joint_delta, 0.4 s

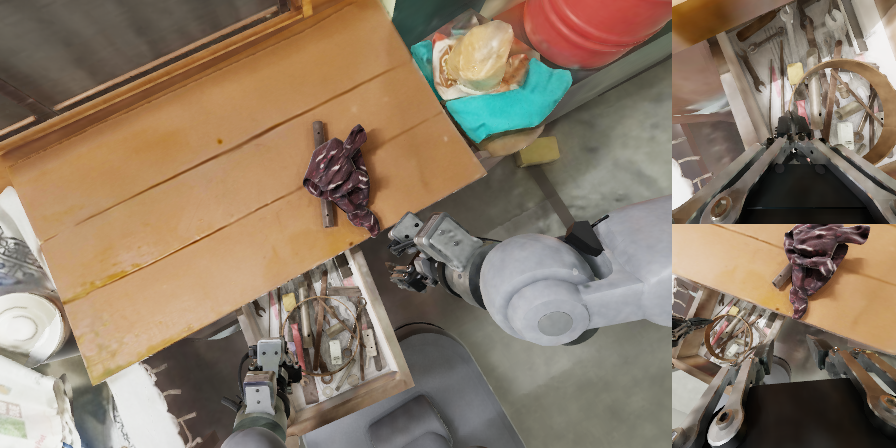R joints -128 -31 87 134 141 -30 55, 363 -131 105, 31 15 -94, 44 -90 0, 50. L joints -31 -45 114 -128 -104 -3 -47, 328 128 -64, 41 -21 -89, -47 -88 0, 4. Camera 358 -12 751, 15 -8 -99, -49 -87 0

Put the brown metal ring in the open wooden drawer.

R500500500500500500500501 L502499498502498499499517
